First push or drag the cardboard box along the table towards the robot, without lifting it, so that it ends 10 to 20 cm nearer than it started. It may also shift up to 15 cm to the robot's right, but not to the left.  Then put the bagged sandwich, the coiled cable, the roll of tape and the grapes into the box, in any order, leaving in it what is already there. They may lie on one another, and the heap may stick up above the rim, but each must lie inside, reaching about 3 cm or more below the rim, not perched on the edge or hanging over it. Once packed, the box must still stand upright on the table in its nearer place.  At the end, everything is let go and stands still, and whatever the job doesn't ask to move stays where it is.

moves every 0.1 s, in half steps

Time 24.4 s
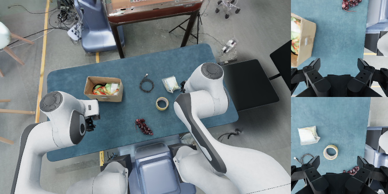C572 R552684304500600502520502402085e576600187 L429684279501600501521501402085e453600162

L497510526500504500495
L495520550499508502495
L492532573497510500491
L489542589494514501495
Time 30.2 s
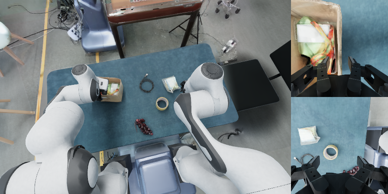C572 R552684304500600502520502402085e576600187 L424723323500600496494496400036e441597226

L501510498500496500460
L501508498500496500472
L501506498500496500487
L501504498499498502495
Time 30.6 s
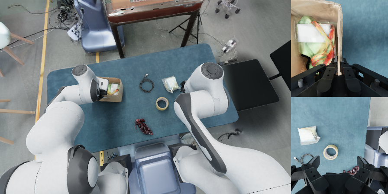C572 R552684304500600502520502402085e576600187 L424724323500600496495496400005e441597227

L501504498499498502495
L501504498499498502494
L501504498
L501504498
L501504498
L501504498
L505502491
L507500485
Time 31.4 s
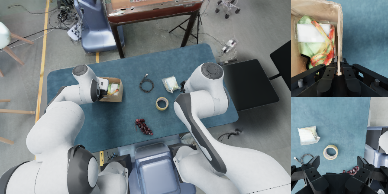C572 R552684304500600502520502402085e576600187 L424724323500600496495496400006e441597226

L512500469
L519500454
L527500435
L534500417
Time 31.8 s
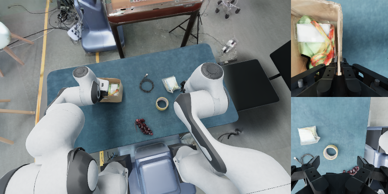C572 R552684304500600502520502402085e576600187 L425724321499600498498498400006e441596224

L542500403497504497494
L547500394495506496494
L550498391495506496494
L548498393497506497495
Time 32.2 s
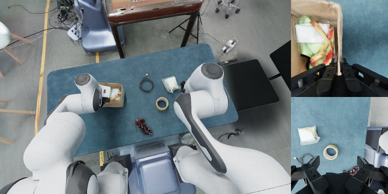C572 R552684304500600502520502402085e576600187 L429724311499600497498497400006e443594217

L548498400497504497494
L543496409
L539496421498506496494
L529496439498506496494
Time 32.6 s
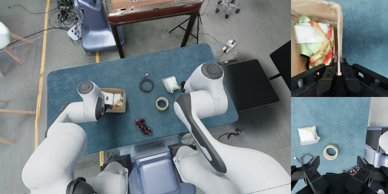C572 R552684304500600502520502402085e576600187 L433724301498600497498497400006e445592208

L526496449498506496495
L525496453498504496494
L525496456498504496494
L525496456498504496494
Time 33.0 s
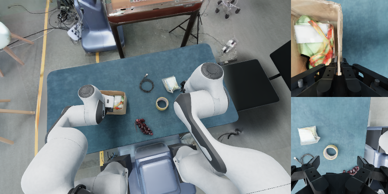C572 R552684304500600502520502402085e576600187 L434724298498600497498497400006e445592205

L525496456498504496494
L527496457498504496494
L527494457498504496494
L525494463498504496494
